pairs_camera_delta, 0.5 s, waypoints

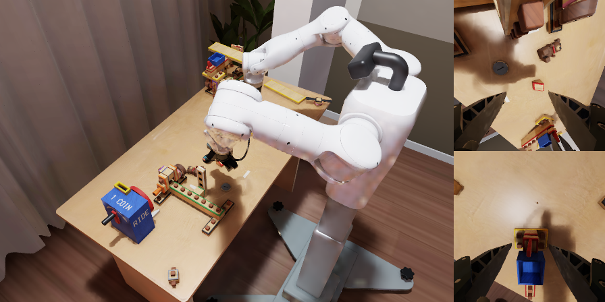R 104 -163 1489, -1 71 71, -1 -71 71, 69. L -14 37 1280, -1 38 92, -64 -71 29, 75. Camera 1036, 0 -70 -71

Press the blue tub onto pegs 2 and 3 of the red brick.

R: position x=-2 y=-3 z=+0 rotation rx=+0.2 ry=+0.5 rz=-0.6 grip=-56 | L: position x=+0 y=+0 z=+0 rotation rx=+0.0 ry=-0.1 rz=+0.0 grip=+1
